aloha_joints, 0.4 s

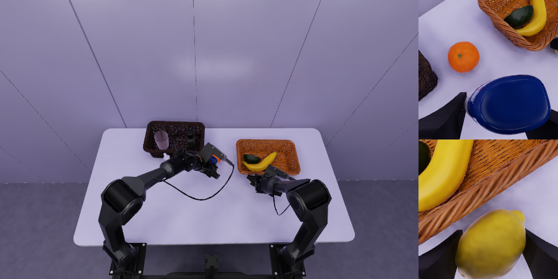R joints 24 103 -37 -64 27 113, 308 -263 30, 40 -24 -88, -53 -85 -1, 67. L joints -40 107 -72 -10 26 10, 347 -5 145, 39 -38 -84, -69 -72 0, 58. Camera -135 17 1057, 56 -2 -83, 0 -100 2
[-0.705, 1.862, -1.253, -0.181, 0.449, 0.176, 0.58, 0.427, 1.789, -0.653, -1.122, 0.476, 1.975, 0.67]

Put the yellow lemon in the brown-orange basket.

[-0.704, 1.846, -1.248, -0.183, 0.446, 0.180, 0.17, 0.428, 1.719, -0.666, -0.984, 0.531, 1.821, 0.26]
